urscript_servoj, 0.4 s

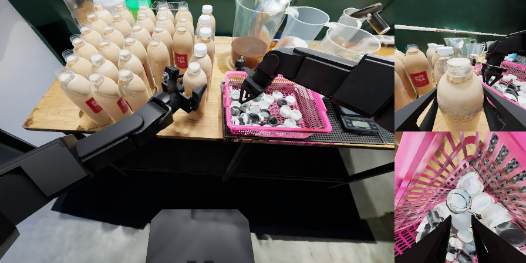R joints -62 31 79 -61 -82 18 69, 628 -160 48, -7 31 -95, 69 -67 -27, 38. L joints 31 -30 -61 98 41 16 1, 602 27 158, 78 -63 0, -63 -78 -1, 71. Torso joints 20. Base. Camera 218 23 508, 50 -1 -86, 0 -100 1
servoj([-1.0775, 0.5345, 1.3744, -1.0723, -1.4391, 0.3070, 1.2092]) # right
rq_move(158) # right
servoj([0.5447, -0.5250, -1.0611, 1.7042, 0.7227, 0.2756, 0.0251]) # left
rq_move(74) # left
set_torso([0.020])
set_base([0.000, 0.000, 0.0000])

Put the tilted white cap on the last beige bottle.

servoj([-1.0776, 0.5348, 1.3741, -1.0668, -1.4393, 0.3034, 1.2077]) # right
rq_move(190) # right
rq_move(128) # left
set_base([0.000, 0.000, -0.0001])
